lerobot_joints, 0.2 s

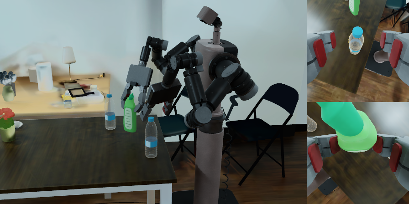R joints -34 103 -150 94 36 -103 -151, 469 -60 179, 29 30 -91, 74 -67 1, 58. L joints -138 -62 107 -127 -85 110 -4, 360 219 257, 14 -61 -78, -94 -32 8, 106. Camera 532 1773 896, -10 -93 -34, -99 11 0
{"right_j1.pos": -33.9, "right_j2.pos": 102.6, "right_j3.pos": -149.9, "right_j4.pos": 93.8, "right_j5.pos": 36.4, "right_j6.pos": -103.3, "right_j7.pos": -150.8, "right_grip.pos": 55, "left_j1.pos": -137.7, "left_j2.pos": -61.7, "left_j3.pos": 107.0, "left_j4.pos": -127.0, "left_j5.pos": -85.3, "left_j6.pos": 109.7, "left_j7.pos": -3.9, "left_grip.pos": 100}

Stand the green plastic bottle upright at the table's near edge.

{"right_j1.pos": -36.7, "right_j2.pos": 103.0, "right_j3.pos": -159.5, "right_j4.pos": 101.1, "right_j5.pos": 42.7, "right_j6.pos": -98.0, "right_j7.pos": -156.9, "right_grip.pos": 54, "left_j1.pos": -137.7, "left_j2.pos": -61.7, "left_j3.pos": 107.0, "left_j4.pos": -127.0, "left_j5.pos": -85.3, "left_j6.pos": 109.7, "left_j7.pos": -3.9, "left_grip.pos": 100}
